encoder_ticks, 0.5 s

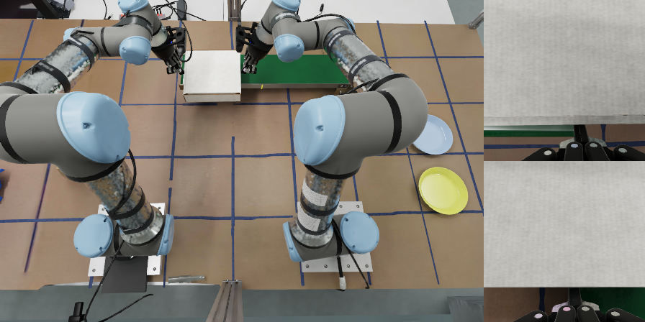R joints 98 -64 88 -115 -68 -83, 612 -55 150, -1 36 -93, 100 2 0, 0. L joints -90 -111 -95 -63 78 89, 611 188 150, 0 -25 -97, -100 -2 0, 1. Camera -30 -29 987, 31 -1 -95, -1 -100 1
3160,1315,3054,739,1277,1108,0,1026,781,968,1332,2932,3066,1

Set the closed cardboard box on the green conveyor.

3153,1357,2988,758,1287,1101,0,1012,728,1049,1306,2924,3057,0
